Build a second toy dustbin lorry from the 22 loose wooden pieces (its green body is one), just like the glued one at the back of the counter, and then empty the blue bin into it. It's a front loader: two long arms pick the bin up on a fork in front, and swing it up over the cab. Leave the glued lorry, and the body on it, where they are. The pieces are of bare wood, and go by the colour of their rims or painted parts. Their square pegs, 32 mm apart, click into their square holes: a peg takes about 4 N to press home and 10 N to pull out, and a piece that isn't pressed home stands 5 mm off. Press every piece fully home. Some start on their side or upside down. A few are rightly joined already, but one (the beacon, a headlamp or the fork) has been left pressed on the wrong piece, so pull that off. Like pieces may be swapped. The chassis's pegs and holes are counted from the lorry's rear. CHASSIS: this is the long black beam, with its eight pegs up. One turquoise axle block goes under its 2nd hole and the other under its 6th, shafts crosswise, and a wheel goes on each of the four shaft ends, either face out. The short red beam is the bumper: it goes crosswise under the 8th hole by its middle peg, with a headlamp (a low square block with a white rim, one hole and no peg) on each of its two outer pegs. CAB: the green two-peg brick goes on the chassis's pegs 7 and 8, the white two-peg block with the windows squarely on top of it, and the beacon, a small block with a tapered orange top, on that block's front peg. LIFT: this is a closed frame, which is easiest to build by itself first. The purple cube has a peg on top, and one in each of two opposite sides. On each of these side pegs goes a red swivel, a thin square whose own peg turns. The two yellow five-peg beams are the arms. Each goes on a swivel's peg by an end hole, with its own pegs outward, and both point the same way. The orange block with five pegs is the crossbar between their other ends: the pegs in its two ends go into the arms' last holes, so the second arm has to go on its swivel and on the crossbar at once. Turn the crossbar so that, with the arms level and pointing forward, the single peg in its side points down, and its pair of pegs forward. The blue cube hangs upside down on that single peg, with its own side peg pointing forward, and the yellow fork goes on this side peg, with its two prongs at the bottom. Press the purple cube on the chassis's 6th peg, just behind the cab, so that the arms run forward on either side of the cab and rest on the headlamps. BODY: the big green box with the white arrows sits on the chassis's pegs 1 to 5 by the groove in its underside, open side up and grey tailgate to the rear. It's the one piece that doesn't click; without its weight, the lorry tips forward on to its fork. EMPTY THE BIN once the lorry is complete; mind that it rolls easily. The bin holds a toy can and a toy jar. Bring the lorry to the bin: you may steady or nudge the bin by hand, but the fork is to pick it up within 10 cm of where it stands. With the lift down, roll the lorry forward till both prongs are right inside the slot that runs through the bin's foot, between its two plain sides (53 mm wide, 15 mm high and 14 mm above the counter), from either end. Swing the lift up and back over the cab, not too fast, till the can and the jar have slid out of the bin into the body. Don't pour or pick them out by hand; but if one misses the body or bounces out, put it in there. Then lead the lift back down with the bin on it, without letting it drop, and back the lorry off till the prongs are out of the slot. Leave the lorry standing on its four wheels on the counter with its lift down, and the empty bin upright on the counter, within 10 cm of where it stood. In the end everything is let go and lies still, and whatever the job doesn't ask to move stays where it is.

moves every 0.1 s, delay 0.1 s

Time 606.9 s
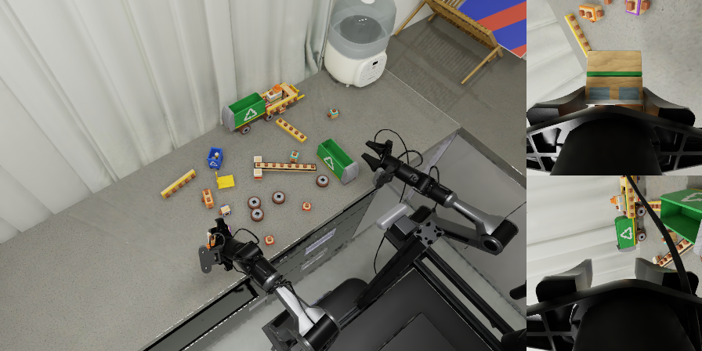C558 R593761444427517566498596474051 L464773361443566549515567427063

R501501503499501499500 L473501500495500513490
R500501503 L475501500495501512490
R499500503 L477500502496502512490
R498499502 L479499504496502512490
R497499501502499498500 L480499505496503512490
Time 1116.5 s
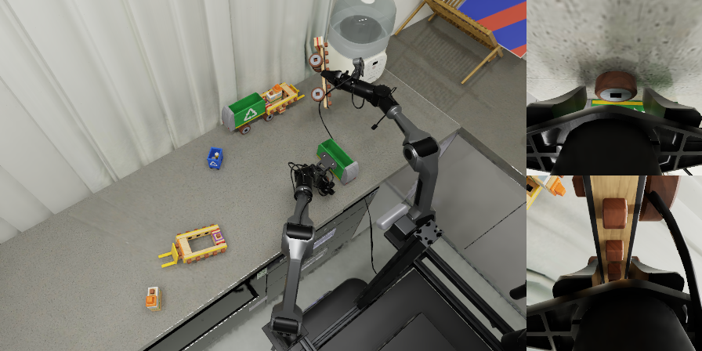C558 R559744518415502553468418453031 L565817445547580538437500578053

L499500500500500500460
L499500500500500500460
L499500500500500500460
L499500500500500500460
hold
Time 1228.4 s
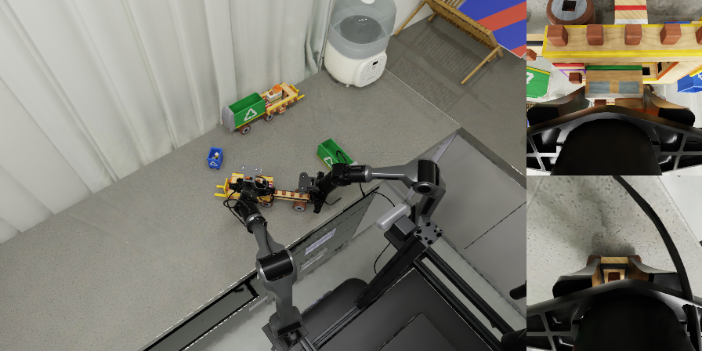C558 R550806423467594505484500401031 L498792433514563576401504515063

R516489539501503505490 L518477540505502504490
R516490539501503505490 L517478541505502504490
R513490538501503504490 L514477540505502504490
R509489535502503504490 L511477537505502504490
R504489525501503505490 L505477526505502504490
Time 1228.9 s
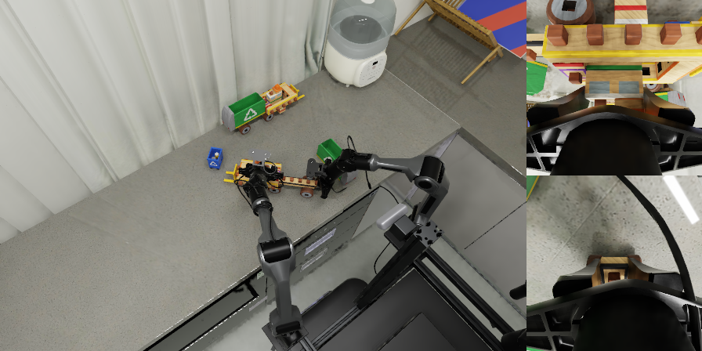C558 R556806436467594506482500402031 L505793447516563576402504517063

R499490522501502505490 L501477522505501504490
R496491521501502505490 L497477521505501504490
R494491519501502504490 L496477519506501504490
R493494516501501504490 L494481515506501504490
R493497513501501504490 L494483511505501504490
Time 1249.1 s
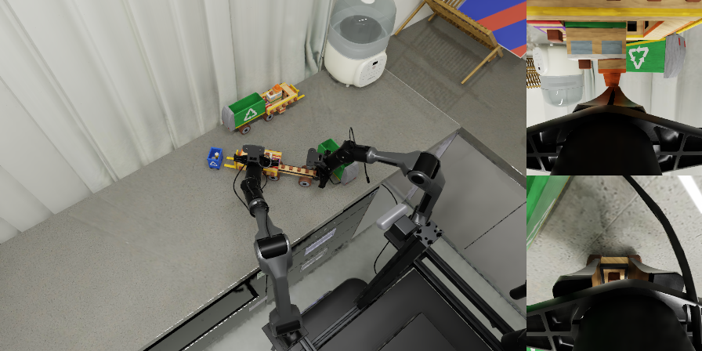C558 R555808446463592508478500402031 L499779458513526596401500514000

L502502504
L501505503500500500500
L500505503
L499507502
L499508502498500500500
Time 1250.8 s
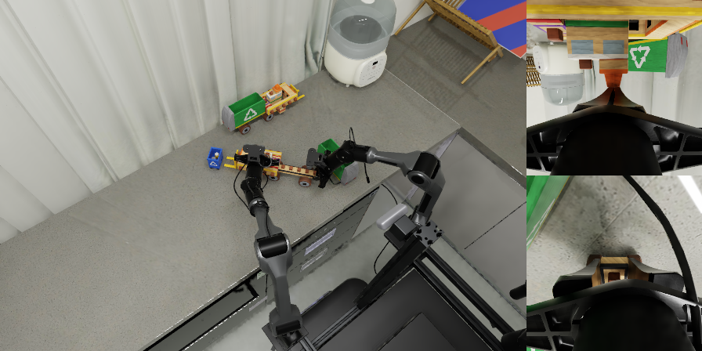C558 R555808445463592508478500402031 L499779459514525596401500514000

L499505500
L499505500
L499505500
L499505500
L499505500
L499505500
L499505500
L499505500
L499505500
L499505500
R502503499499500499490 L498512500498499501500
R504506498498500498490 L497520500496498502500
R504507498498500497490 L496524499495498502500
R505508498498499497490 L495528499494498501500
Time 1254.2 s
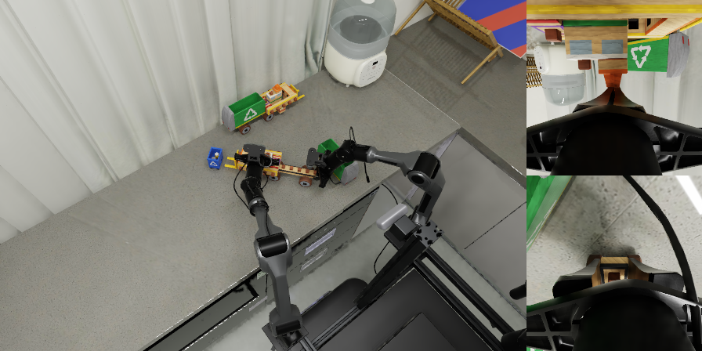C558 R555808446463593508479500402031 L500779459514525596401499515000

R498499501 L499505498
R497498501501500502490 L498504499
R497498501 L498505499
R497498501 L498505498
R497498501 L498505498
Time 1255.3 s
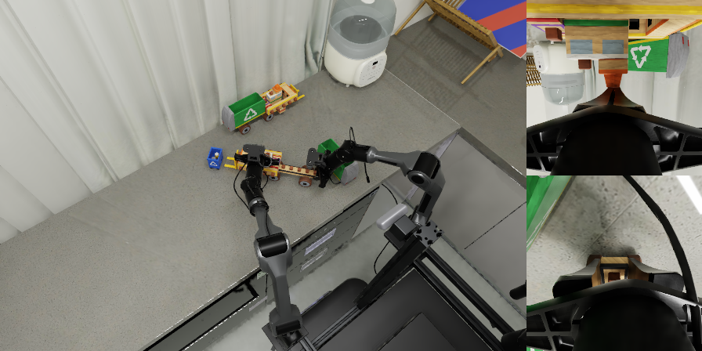C558 R555808446463593508479500402031 L499779459514525596401500515000

R498498500 L498505499
R498498501 L498505498
R499498501 L499505498
R499498501 L499505499
R499498501 L498505499
R499498500 L499498498500499500500
R499498500 L500490498501499500500
L508490497
L516490495
L523493494
L529495492
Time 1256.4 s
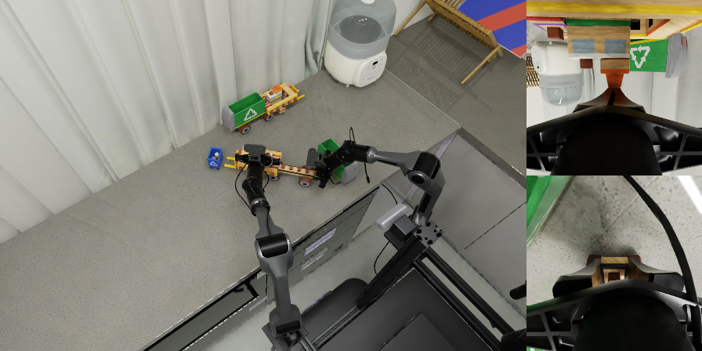C558 R555808446463592508479500402031 L501779459512526596401500513000

L523501494502502499500
L515508496
L504493498505501499500
L502492499505501500500
L502496499504501500500
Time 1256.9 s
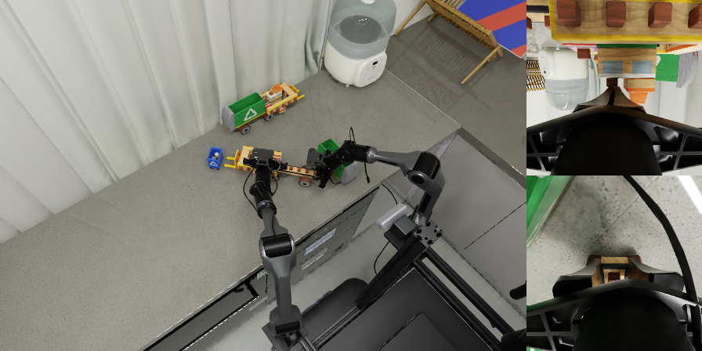C558 R555808446463592508479500402031 L507784457513527595401500514000

L502497499503501500500
L502499499
L502501499
L501504498
L501506498500500500500
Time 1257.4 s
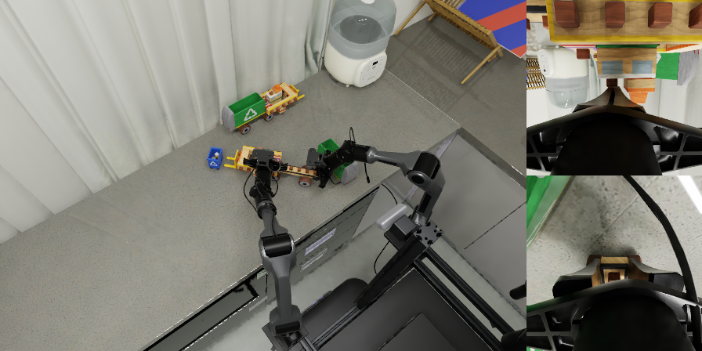C558 R555808446463592508479500402031 L507784458513525596401499514000

L501506498
L500508498498500500500
L500510498
L500510498
L500510498
L500510498
L500510498
L500510498
L500510498
L500510498
L500510498
L500510498
L500510498
L500510498
L500510498
L500510498
L500499497497500500540
L500489497497500500540
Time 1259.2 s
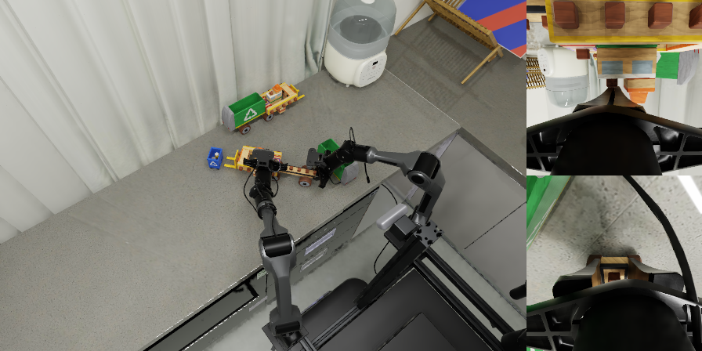C558 R555808446463592508479500402031 L507784458513524596401499514011

L501488491498500499540
L495479486502499500527
L489474481505498500513
L485472477506497500500
L480473470509497498500
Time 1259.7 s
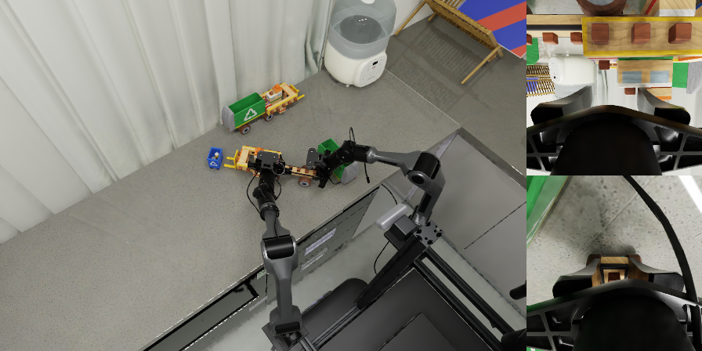C558 R554808446462592508479500402031 L511787453517531594402500518057

L476475463511498498500
L478471468513499498500
L481469473516502498500
L482471475518504498500
L480475474519504499500
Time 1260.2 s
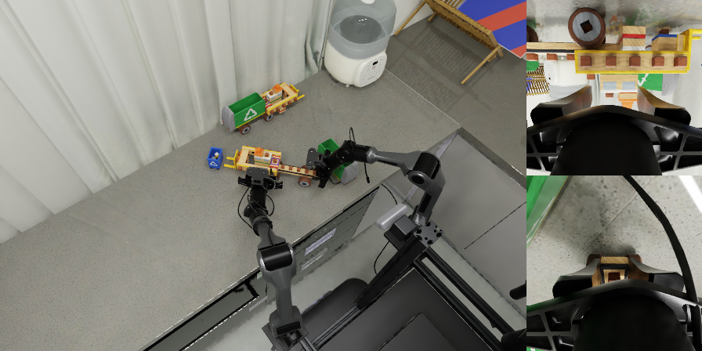C558 R554808446462592508479500402031 L502792439515528595401502515057

L475479478520504499500
L471481484520503499500
L473483490520503498500
L480482493517503499500
L485478502516503500500
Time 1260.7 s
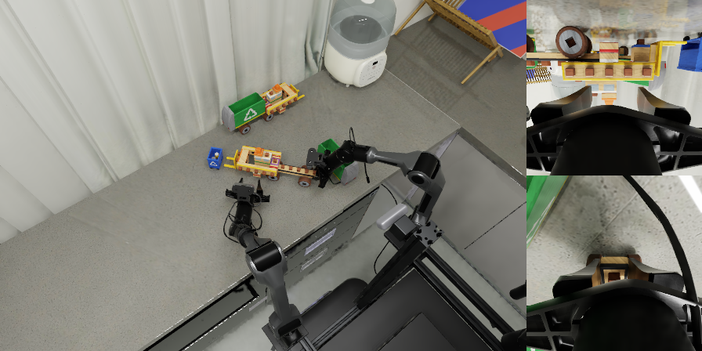C558 R554808446462592508479500402031 L490798431517517597401503517057

L488475509515503500500
L490472513515503501500
L491469512515503501500
L492467510515502501500
L492466509514502501500
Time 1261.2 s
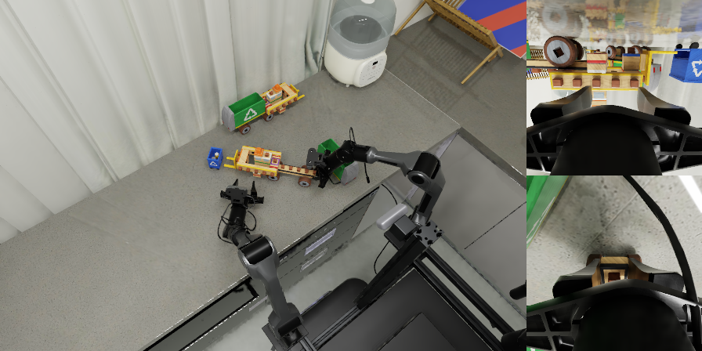C558 R554808446462592508479500402031 L486803434519513597402504519057

L493465508514502501500
L492464508515502501500
L493464508515502501500
L494463506514502501500
L496461504513501502500
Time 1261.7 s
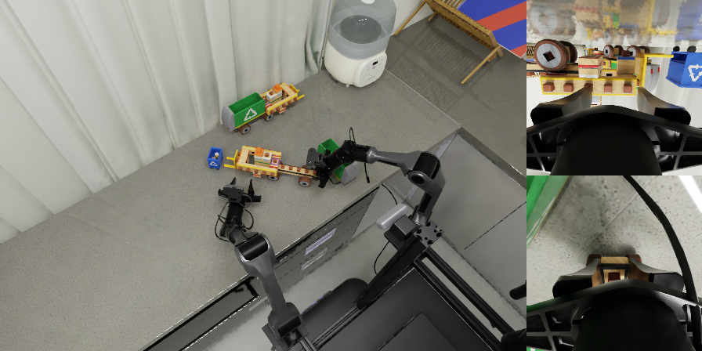C558 R554808446462592508479500402031 L484804437520511597402504519057

L498460502513501502500
L498460502513501502500
L498460502513501502500
L498460502513501501500
L498464501511501501500
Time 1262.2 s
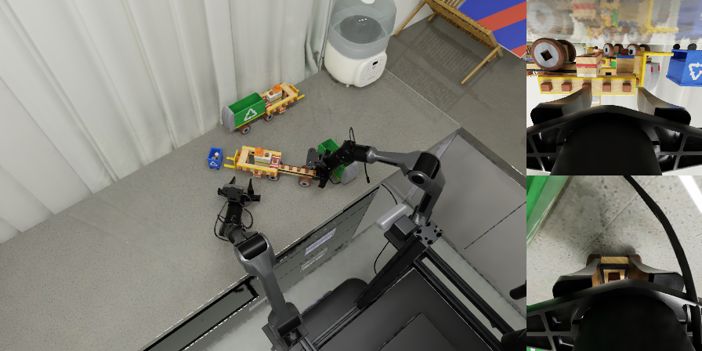C558 R554808446462592508479500402031 L484802438520508598402502520057

L498473500508501501500
L499484500505500500500
L499494500
hold
hold
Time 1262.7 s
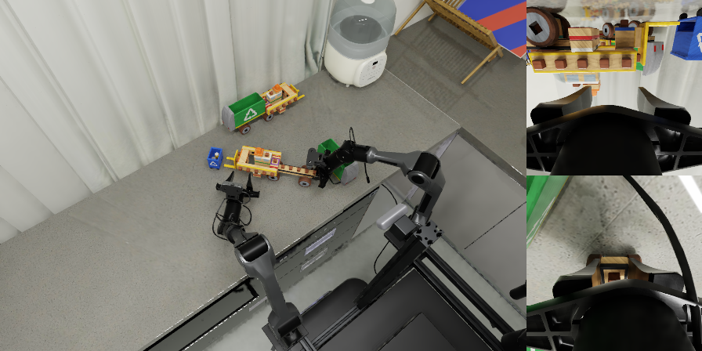C558 R554808446462592508479500402031 L483794438521500598402500521057

hold
L502506507
L503510512
L504513515
L505516514
L504515512
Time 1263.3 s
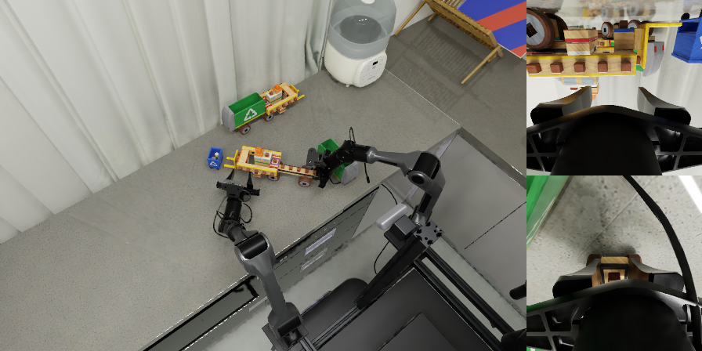C558 R554808446462592508479500402031 L484797442521499598402500521057

L503513510
L502511509
L502511509
L503511509
L503511509
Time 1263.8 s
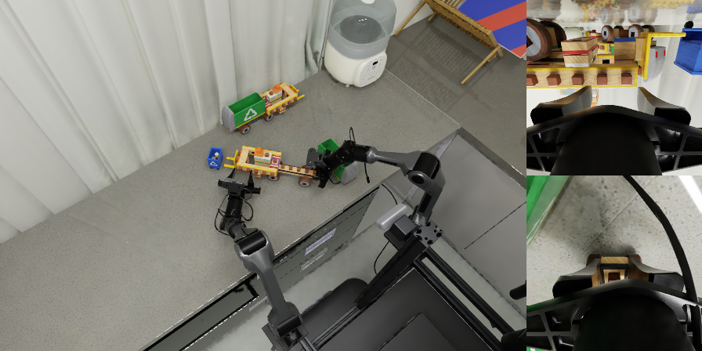C558 R554808446462592508479500402031 L484799445521498598402500521057

L502509506
L502507504
L501506502
L501505502
L501505502
L501505502
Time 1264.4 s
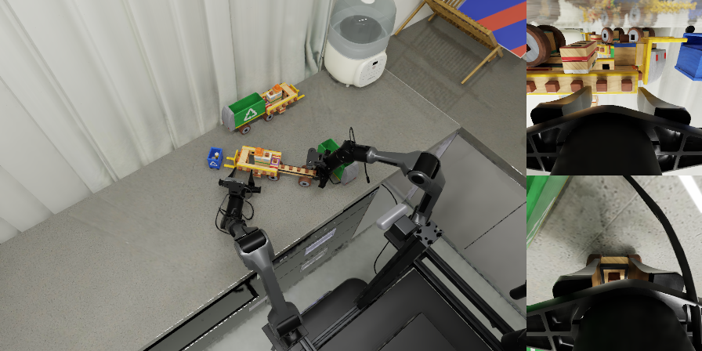C558 R554808446462592508479500402031 L484800446521499598402500521057

L502505501
L502503501
L501502500
hold
hold
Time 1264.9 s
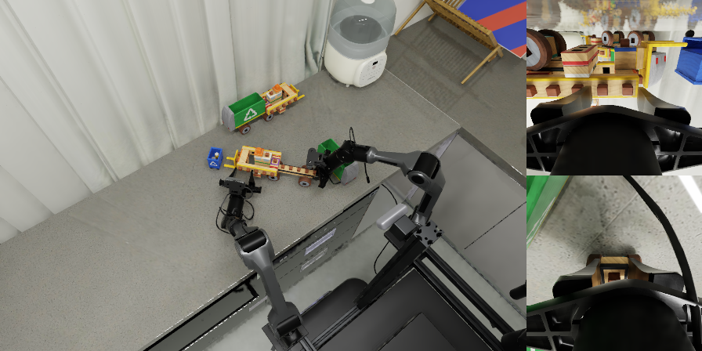C558 R554808446462592508479500402031 L485801446521500598402500521057

hold
L500500500500500500460
L500500500500500500460
L500500500500500500460
L500500500500500500460
L501500500500500500460
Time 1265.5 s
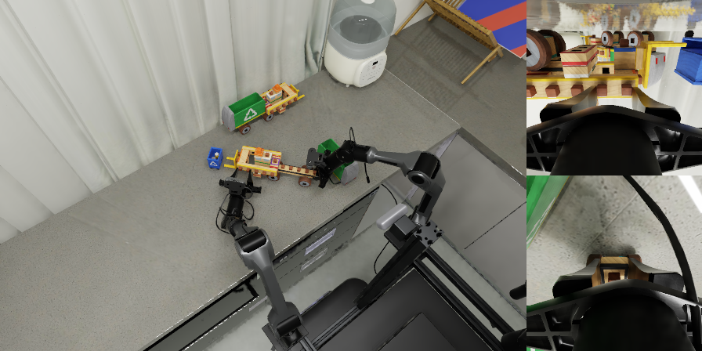C558 R554808446462592508479500402031 L485801446520500598402500520044

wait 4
R500500501500500500521
R500500500500500500521
R500500500500500500517
hold
R498499502
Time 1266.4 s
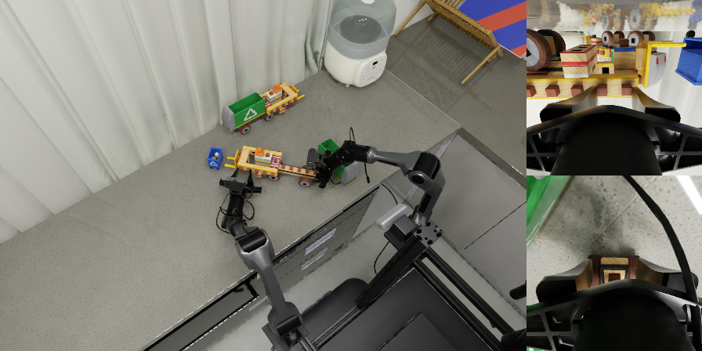C558 R555808445463593508479500402051 L485801447521500598402500521044

R498499501
R498499501
R498499501
R498499501
R499499501
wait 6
R502489500500500500527
R504478500500500500527
R508465499500501500514
R510455497500502501500
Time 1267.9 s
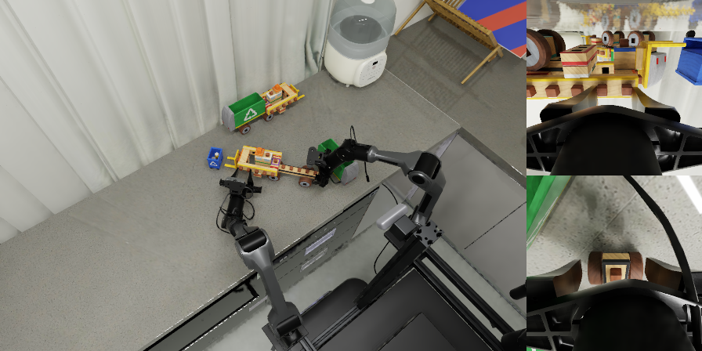C558 R555804446463592508479499402077 L485801447521500598402500521044

R516453502502509503500
R521454507503515504500
R525464513504520505500
R526473516504522505500
R527484519504522506500
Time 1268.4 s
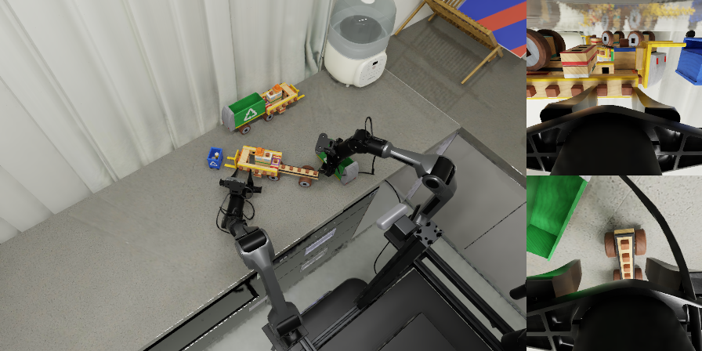C558 R563786450459589521456501410077 L485801447521500598402500521044

R528492520504522505500
R527498521504522505500
R525500522505521506500
R517501516504514504500
R515503514505512504500
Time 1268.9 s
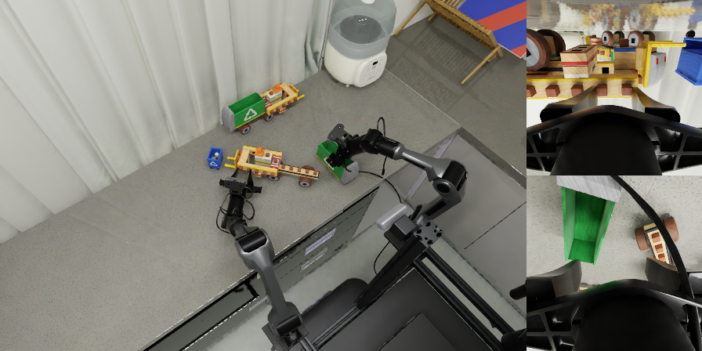C558 R572785456461585535433500426077 L485801447521500598402501521044

R513505514505511503500
R514506514505512503500
R510504511504509502500
R507505509504506502500
R505506508504505501500
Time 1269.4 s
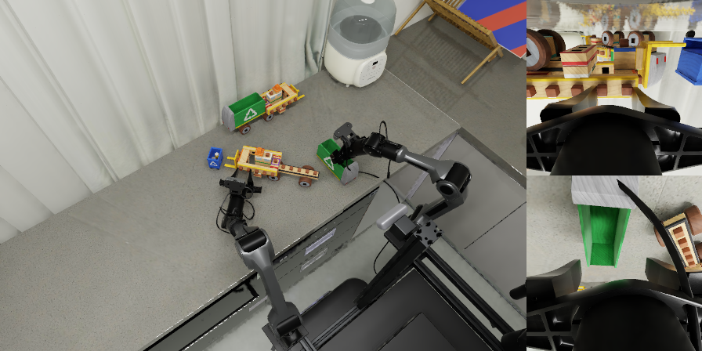C558 R576787460463582543423499436077 L485801447521500598402500521044

R505507507504505501500
R504507507504505501500
R503507506504504501500
R503507505504504500500
R502505504503502499500
